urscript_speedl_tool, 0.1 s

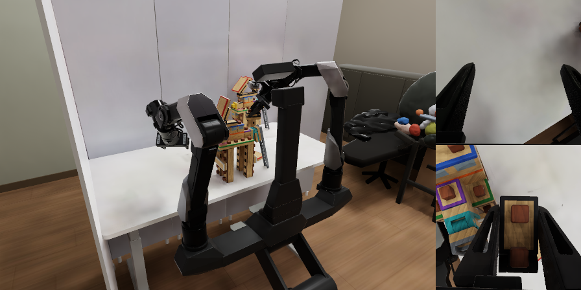R 143 356 1136, -71 71 -4, -7 -1 100, 31. L -161 423 922, 2 71 70, 100 0 -3, 82. Camera 613, 0 41 91, 100 0 0

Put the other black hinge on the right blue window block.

speedl(in_tool([0.052, -0.081, 0.008, 0.25, -0.11, -0.19]), a=5) # right
rq_move(255) # right
speedl(in_tool([0.000, 0.000, 0.000, 0.00, 0.00, 0.00]), a=5) # left
rq_move(39) # left
